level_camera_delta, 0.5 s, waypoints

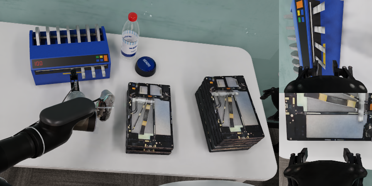R 539 775 464, -21 98 1, -13 -3 99, 70. L -115 847 563, -18 50 85, 10 86 -49, 29. Camera 932, 11 84 53, 99 -13 0

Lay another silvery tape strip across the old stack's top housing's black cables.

R500500500 L498497507501500500471
